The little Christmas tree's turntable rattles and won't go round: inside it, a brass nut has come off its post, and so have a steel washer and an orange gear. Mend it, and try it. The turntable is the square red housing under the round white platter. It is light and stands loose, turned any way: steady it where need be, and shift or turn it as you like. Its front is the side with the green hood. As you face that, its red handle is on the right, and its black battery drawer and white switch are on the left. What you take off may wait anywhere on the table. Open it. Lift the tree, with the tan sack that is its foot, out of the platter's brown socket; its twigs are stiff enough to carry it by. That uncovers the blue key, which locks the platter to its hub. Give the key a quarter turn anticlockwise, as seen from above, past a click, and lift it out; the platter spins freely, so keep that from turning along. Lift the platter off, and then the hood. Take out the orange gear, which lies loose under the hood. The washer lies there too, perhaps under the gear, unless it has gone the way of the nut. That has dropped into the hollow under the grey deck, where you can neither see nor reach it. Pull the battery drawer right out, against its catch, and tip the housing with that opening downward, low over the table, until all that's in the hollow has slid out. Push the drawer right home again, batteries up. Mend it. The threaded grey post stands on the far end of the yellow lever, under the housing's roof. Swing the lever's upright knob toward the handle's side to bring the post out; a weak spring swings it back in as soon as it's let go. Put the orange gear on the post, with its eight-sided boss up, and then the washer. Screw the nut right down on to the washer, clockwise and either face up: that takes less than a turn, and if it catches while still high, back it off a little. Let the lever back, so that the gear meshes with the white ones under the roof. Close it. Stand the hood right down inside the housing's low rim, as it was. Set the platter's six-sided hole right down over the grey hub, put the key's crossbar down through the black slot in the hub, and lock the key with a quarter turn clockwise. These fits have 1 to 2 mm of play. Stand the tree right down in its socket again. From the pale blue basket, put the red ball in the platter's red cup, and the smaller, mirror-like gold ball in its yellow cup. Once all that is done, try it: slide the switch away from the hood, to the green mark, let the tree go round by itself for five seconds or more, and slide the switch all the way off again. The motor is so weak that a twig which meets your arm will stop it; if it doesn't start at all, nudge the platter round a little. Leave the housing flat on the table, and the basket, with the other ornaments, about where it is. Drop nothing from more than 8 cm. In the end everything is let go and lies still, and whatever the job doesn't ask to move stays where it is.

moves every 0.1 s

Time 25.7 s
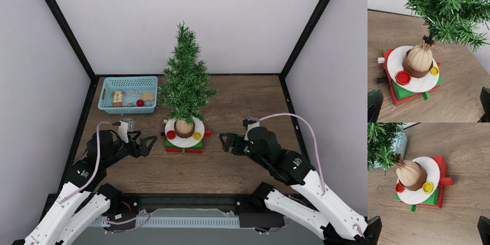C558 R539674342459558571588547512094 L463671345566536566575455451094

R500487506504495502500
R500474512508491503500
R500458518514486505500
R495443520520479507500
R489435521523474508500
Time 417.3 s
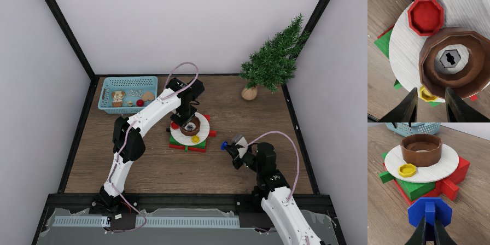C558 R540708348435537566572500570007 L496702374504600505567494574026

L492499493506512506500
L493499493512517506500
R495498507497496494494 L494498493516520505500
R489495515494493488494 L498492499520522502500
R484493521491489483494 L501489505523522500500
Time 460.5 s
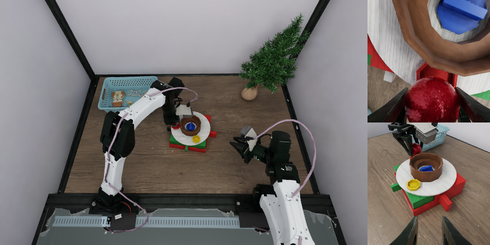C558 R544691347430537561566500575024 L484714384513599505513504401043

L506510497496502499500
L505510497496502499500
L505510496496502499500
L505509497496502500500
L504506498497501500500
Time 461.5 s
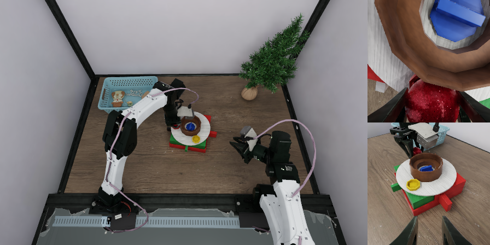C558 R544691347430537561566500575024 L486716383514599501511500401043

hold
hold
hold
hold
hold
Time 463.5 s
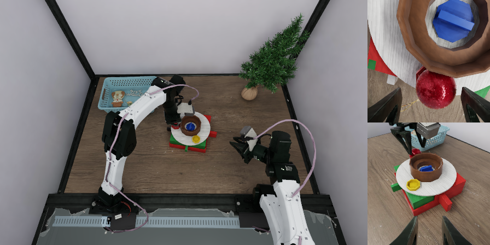C558 R544691347430537561566500575024 L486710383515599504511503401057

L497471500523497493500
L496472506525495491500
L496473515526491490500
L493478523521487491500
L489484524515484493500
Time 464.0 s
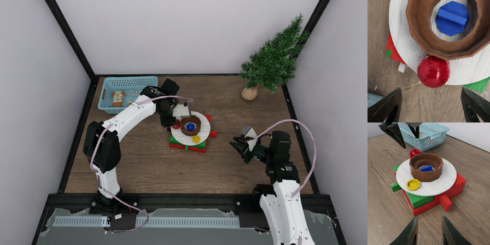C558 R544691347430537561566500575024 L484704381522595524515521403057

L480487527510479493500
L470488529506475493500
L461487529504471493500
L460485528504470493500
L462484526504470493500
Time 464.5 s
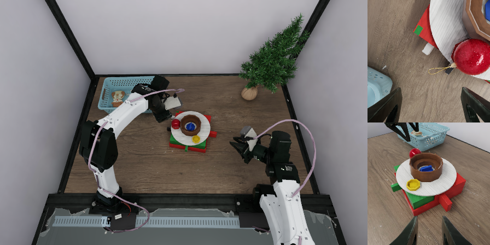C558 R544691347430537561566500575024 L474703390519593530541520411057

L463484525504470493500
L463483526504469493500
L462482528504469493500
L462481529504469493500
L462482529503469493500
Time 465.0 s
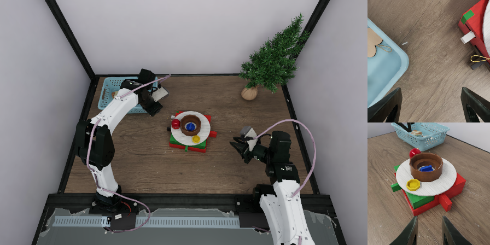C558 R544691347430537561566500575024 L461700398515592536569516430057

L460489528501469494500
L459497527499469494500
L457504527499470495500
L455506527499470495500
L466503522500477496500
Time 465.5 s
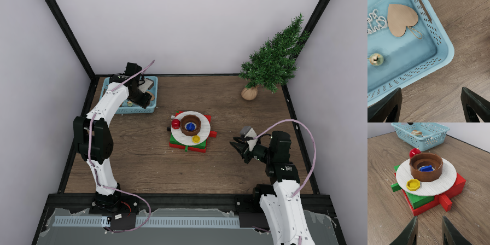C558 R544691347430537561566500575024 L446701407509593537589509455057

L466505523501478497500
L466508523501479497500
L465510524501480497500
L460513527502479497500
L462512527503480497500
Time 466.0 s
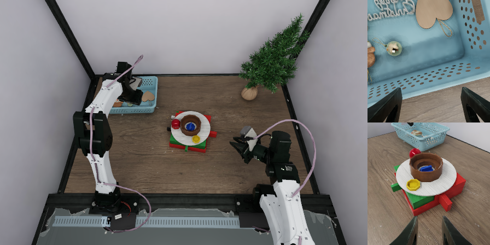C558 R544691347430537561566500575024 L434707413505594534597504475057

L467509527504482498500
L472505527505484498500
L481500522505488499500
L483498520505490499500
L484498518505491499500
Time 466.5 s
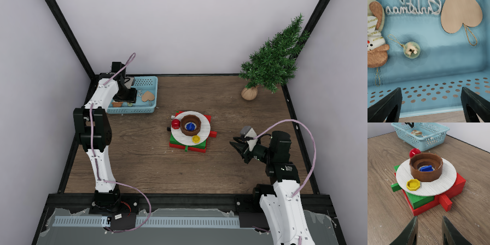C558 R544691347430537561566500575024 L427711418503594533599501488057

L484499518505491499500
L483500516504491500500
L485500515504491500500
L486498516504492500500
L486498515504492500500
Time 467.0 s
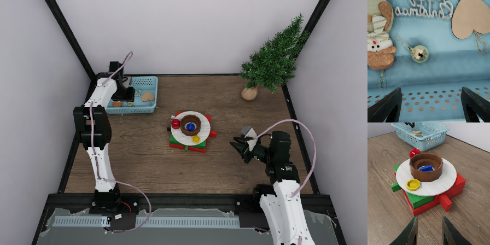C558 R544691347430537561566500575024 L424713421502594533600500493057

L485498515504492500500
L487498511504493500500
L490498509504494500500
L492496509504495501500
L493496509504496501500
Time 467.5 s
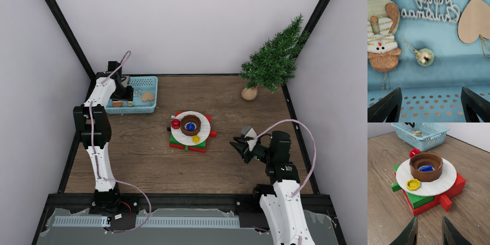C558 R544691347430537561566500575024 L422713422502594533600499497057

L493496509504496501500
L493496509504496501500
L493496508504497501500
L494497507503497501500
L495498505
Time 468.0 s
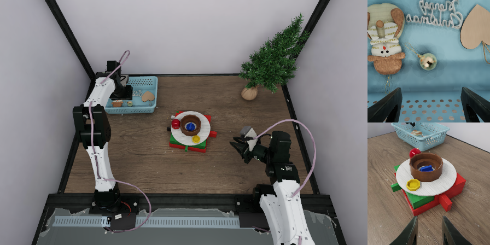C558 R544691347430537561566500575024 L420712423501593536600499499057

L498499503
hold
hold
hold
hold
L500510504495497499495
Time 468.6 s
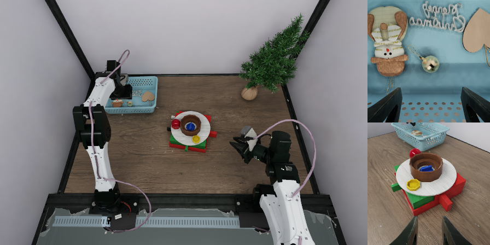C558 R544691347430537561566500575024 L420712424500593537600500501057

L500521508490493498495
L500532511485489497494
L500542505480486496494
L500532494482489497494
L501526487484491498494
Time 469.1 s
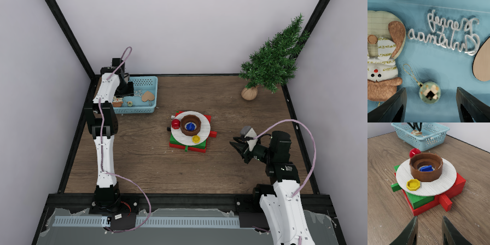C558 R544691347430537561566500575024 L419723434499596527599498512047

L501521483486494498500
L501512487490496499500
L502516489492497499500
L502519486493498500500
L502516488494499500500
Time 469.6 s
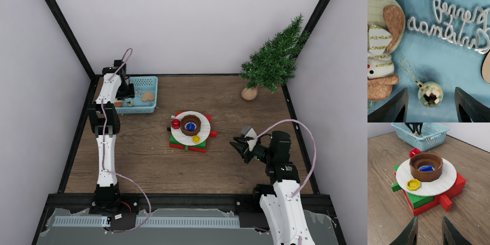C558 R544691347430537561566500575024 L419728433499598520598498517045

L502518488495500500500
L502515491496500500500
L502517491496500500500
L502511492
L502513492
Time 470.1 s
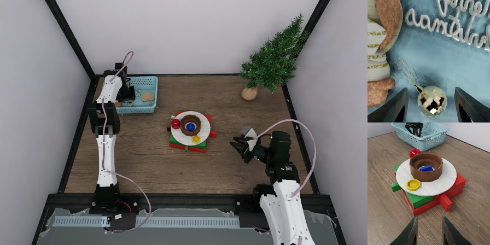C558 R544691347430537561566500575024 L419732432499598519598498518045

L503514491497501500500
L502512491497501500500
L502508492
L503503493
L503502493
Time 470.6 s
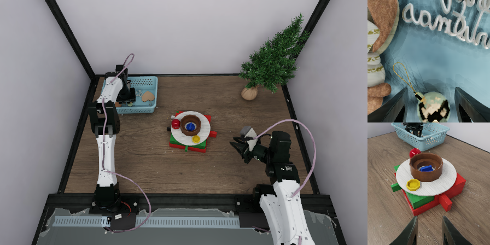C558 R544691347430537561566500575024 L419735432499598519598498518045

L503502492
L503501492
L502499494
L502499494
L501499494
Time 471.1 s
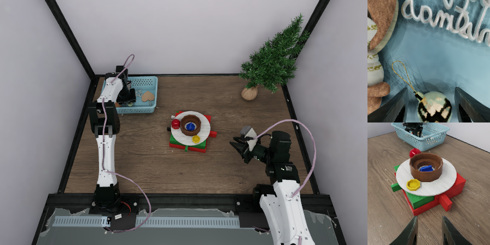C558 R544691347430537561566500575024 L419736431499598518598498518044

L501499494
L500499495
L500499496
L500499497
L501498498
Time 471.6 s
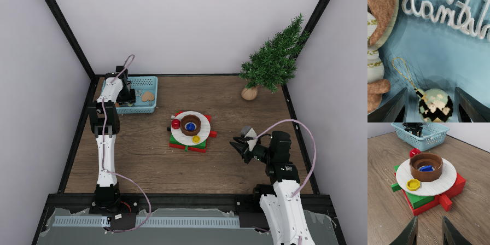C558 R544691347430537561566500575024 L419736430499598517598498518044

L501498499
hold
L500498501
L500498502
L500498502
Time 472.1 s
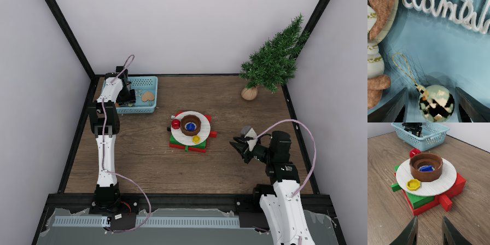C558 R544691347430537561566500575024 L419736429499599516598499518044

L501498503
L501498503
L501498502
L500498502501500500495
L500498502501500500495
L500498502501500500494
L500498503501500500494
L500498503501500499494
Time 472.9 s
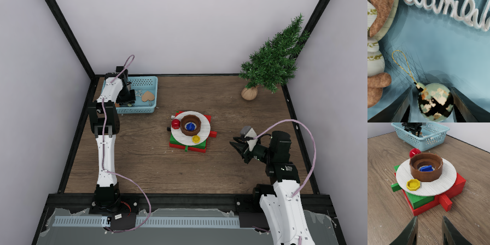C558 R544691347430537561566500575024 L419736429498599515598499518036

L501498503501500499494
L501498504502500500494
L501499504502500500494
L500499504502500500494
L499499504502500500495
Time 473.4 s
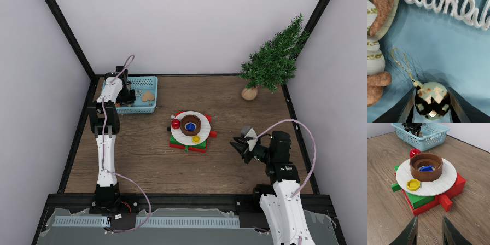C558 R544691347430537561566500575024 L419736429498599515598499518030

L500499504502500500495
L500499504502500500507
L500499503
hold
hold
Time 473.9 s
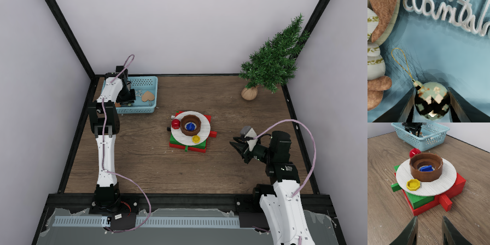C558 R544691347430537561566500575024 L419736430498599517598499518030

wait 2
L500488498
L500475498
L500455498503500500500
L500440498506500500500
L501435494510500500500
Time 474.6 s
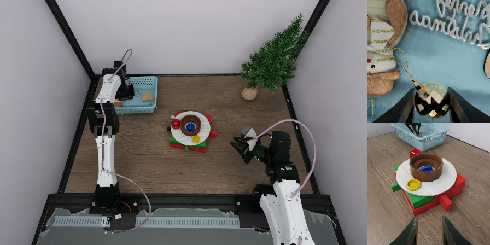C558 R544691347430537561566500575024 L419725431498598522598498518030

L501429494514500499500
L504437494515500499500
L506451495514500498500
L513470493510499497500
L518484490506498496500
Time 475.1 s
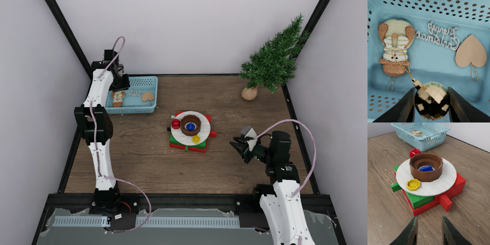C558 R544691347430537561566500575024 L420701428499592539598494517030

L526490484504496494500
L535488481504496493500
L533488482504496493500
L534486483504495493500
L533488482504494492500
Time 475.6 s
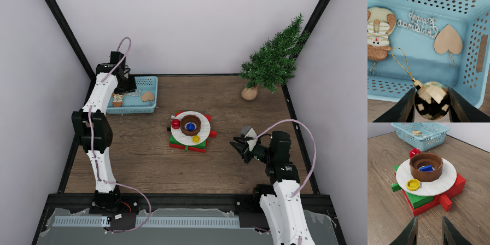C558 R544691347430537561566500575024 L432695420504590543598487518030

L535491478502493492500
L527495483501494493500
L529496483500493493500
L529501482499493493500
L535505475496492493500
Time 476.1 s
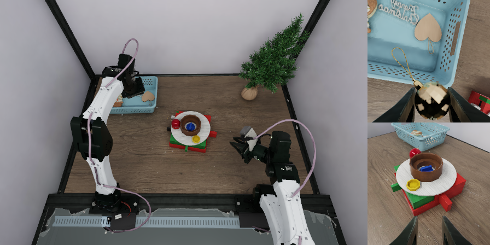C558 R544691347430537561566500575024 L444692413509589544595480522030

L527505480497494494500
L529504480497493494500
L527507478495493495500
L532509474494492494500
L525509479494493496500
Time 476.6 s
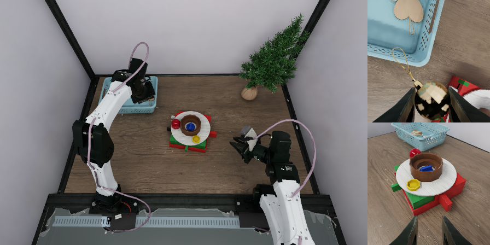C558 R544691347430537561566500575024 L457691405514590542593474525030

L526510475493493496500
L525509475493492496500
L529511470492491496500
L521510475492492497500
L524510473492493497500
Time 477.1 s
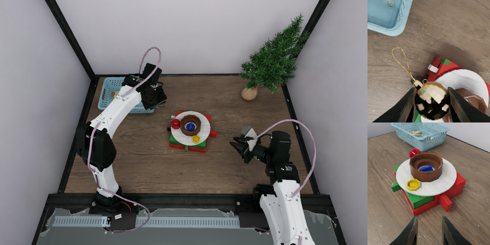C558 R544691347430537561566500575024 L470691396519591538590469530030

L523511474492492497500
L527511470492491497500
L521511474493492498500
L523511473492493498500
L522511474492492498500
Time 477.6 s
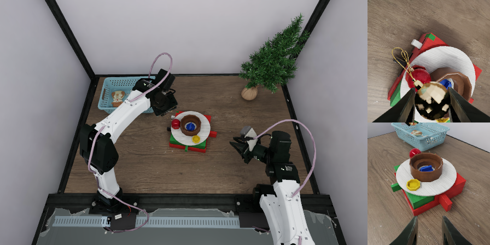C558 R544691347430537561566500575024 L482691388523591534587465535030

L526511471491491497500
L520510477492492498500
L524510475492493498500
L524510475492492498500
L530510473492492497500
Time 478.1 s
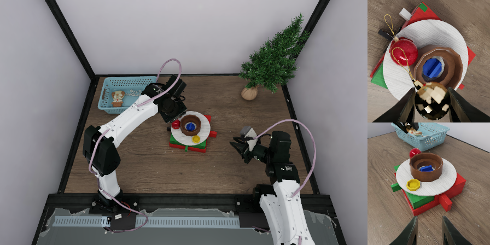C558 R544691347430537561566500575024 L492692379526592530583463542030

L534513471492491499500
L535515472492491501500
L530523478492489509500
L524533484492488518500
L514543489492488526500
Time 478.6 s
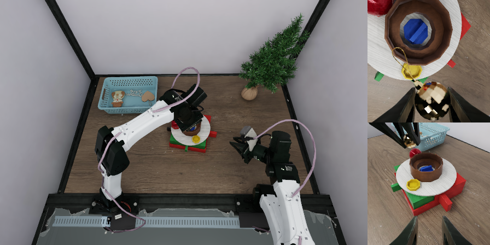C558 R544691347430537561566500575024 L508694368524594524582467548030

L504547490493488531500
L494546491494488532500
L488542492495489531500
L484533494497491525500
L481530495498494520500
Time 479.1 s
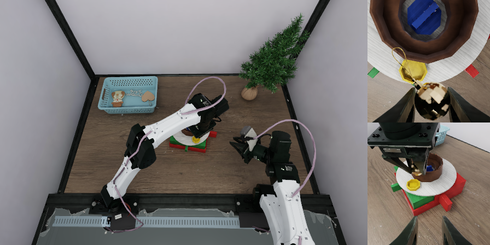C558 R544691347430537561566500575024 L514706366499598520583490555030

L481527497499495516500
L484526499499496512500
L486529499499497512500
L486529498498498511500
L488528499499498510500
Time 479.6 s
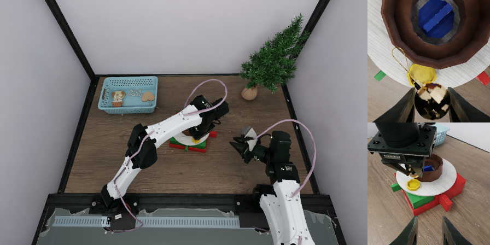C558 R544691347430537561566500575024 L511709365494598519582494557030

L490529500499498509500
L491527500500498509500
L491526501500498509500
L491527500500498509500
L490526500499498509500
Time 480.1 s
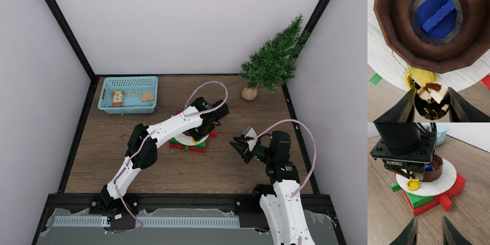C558 R544691347430537561566500575024 L512711365493598519582494557030

L489525499499498509500
L490522499499498509500
L489522499499498509500
L489521499499498509500
L489521499499498509500
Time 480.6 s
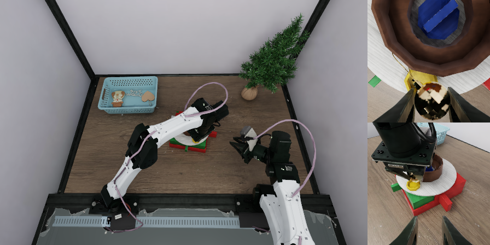C558 R544691347430537561566500575024 L511713365492598519582495558030

L490519499499499508500
L492514499499499506500
L495505499500500504500
L498499500
hold
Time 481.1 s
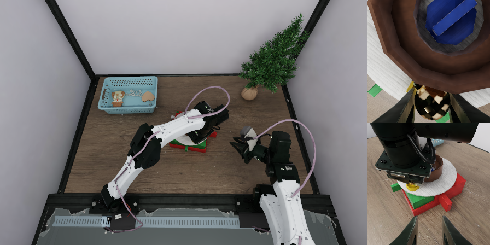C558 R544691347430537561566500575024 L510717365486597519581500558030

hold
hold
hold
L499499500500500500514
L499499500500500500514
L500499500500500500511
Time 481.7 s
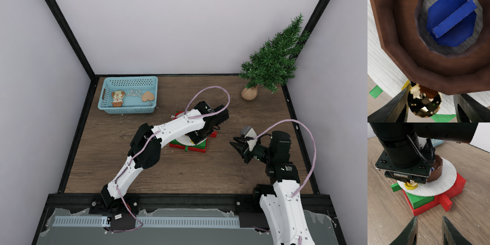C558 R544691347430537561566500575024 L509717365485597520581500558043

hold
hold
hold
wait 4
R509489507502505501533 L500487499
R518478514505509503533 L500474499
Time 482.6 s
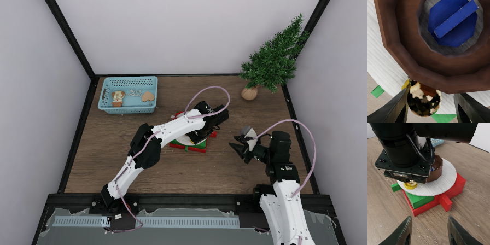C558 R545691348431537562567500575045 L509716365485597519581501558043

R526468519507513504521 L500470499500502497500
R529459522509515505500 L499471498500504496500
R527456522510514505500 L496478496500505496500
R526456522509514505500 L496477496502509493500
R527457522509515506500 L496474496503513489500
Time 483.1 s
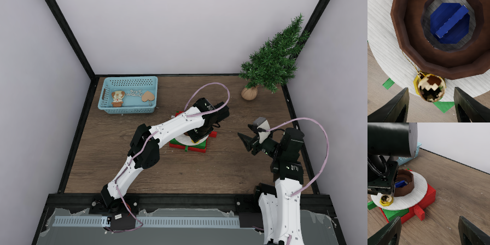C558 R555680355443528577580498560056 L508712364485597519584502555043

R528456523509515506500 L497472497505515485500
R530456523510516505500 L502471501507517481500
R532455524510517505500 L506474505508517480500
R533455525510519504500 L507478506507517481500
R534455526510519505500 L508480507508517481500
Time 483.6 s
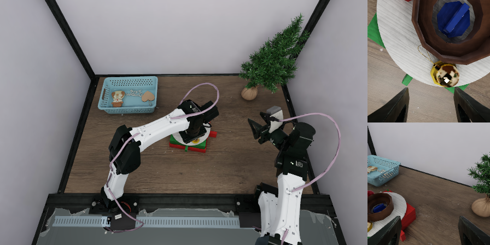C558 R564667362455518587589499546056 L503706361500598522591491540043

R536455527511520505500 L507480506508518482500
R538455528511520505500 L506479505508518482500
R531464522509517503500 L509478507508515484500
R530463523510516503500 L509479507509515484500
R532462526510516504500 L507481506510515485500
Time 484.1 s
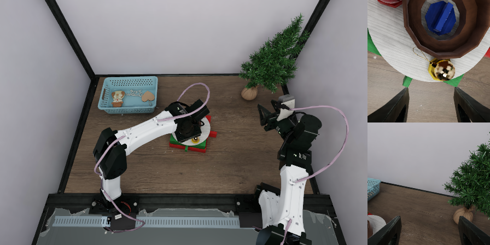C558 R573657371469510594595502531056 L502704361514596524595479525043

R535459531511518505500 L503483503510517485500
R530464526510515504500 L504481505510514487500
R529464526510515504500 L505479506511515487500
R529463528511514504500 L504480507513516487500
R531459533512515505500 L500483505513517488500
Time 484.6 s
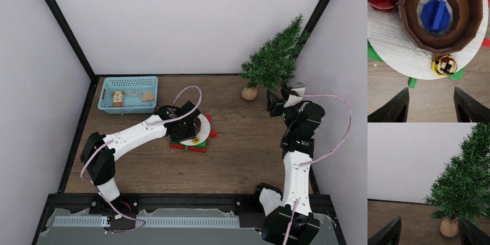C558 R583651382482504598598507518056 L499703360524593527596472510043

R525462526512513503500 L501482505512514489500
R525466528511513504500 L504479507514514488500
R526468529510513505500 L503481507515515489500
R528459533513513505500 L499484505516516490500
R525463526512512504500 L501483507514514491500
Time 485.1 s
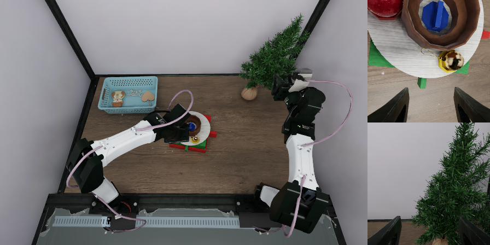C558 R590646395492499600599513508056 L495703359532590530595469494043

R525465526512512505500 L502481507515514490500
R525465527511512505500 L502482508516515491500
R528460533512513506500 L497484506518516491500
R524466526511512504500 L500483506516513492500
R525468525511512505500 L499481507519516491500
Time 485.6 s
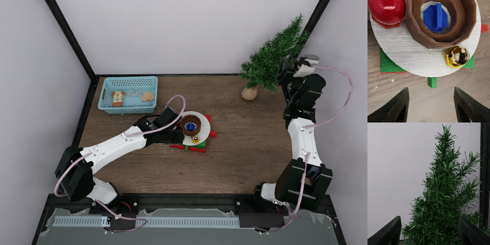C558 R598641407502493600598519499056 L491702358538586535592468478043

R525467526511512505500 L497481507521519491500
R522467520510511504500 L497484507519516492500
R516473511509509503500 L496482506521518492500
R510480500507506502500 L497479507523520491500
R507480497507505501500 L492483506525523490500
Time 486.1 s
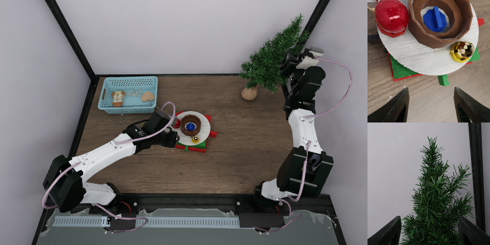C558 R602637414509489599597523493056 L485703358545580540586472458043

R506481497506504500500 L488482506527524490500
R506482497506504500500 L490481506529526489500
R504483497505504499500 L491481505530527489500
R503488498504502499500 L491482505531527488500
R501493499 L490483505532527487500
